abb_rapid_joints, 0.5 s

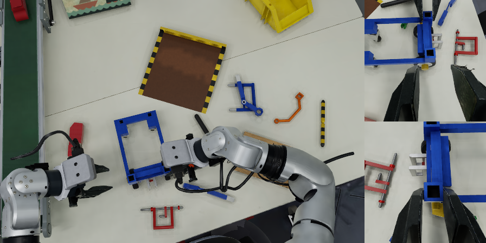R joints -55 -42 44 -10 32 47 47, 277 -2 71, 5 70 -71, 100 -7 0, 18. L joints -62 70 -44 15 -39 10 -85, 286 130 133, -5 -76 -64, -100 6 1, 33. Camera 78 37 947, 32 -11 -94, -33 -94 0
T_ROB_R: MoveAbsJ [-55.1,-42.4,44.0,-9.6,31.7,46.6,46.6], vmax, fine, tool0;
T_ROB_R: g_MoveTo 18.1;
T_ROB_L: MoveAbsJ [-62.0,69.7,-43.7,14.6,-38.7,10.1,-85.5], vmax, fine, tool0;
T_ROB_L: g_MoveTo 32.6;

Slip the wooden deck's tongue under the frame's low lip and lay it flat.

T_ROB_R: MoveAbsJ [-55.2,-42.4,44.1,-9.0,31.8,46.0,46.9], vmax, fine, tool0;
T_ROB_R: g_MoveTo 34.5;
T_ROB_L: g_MoveTo 33.7;
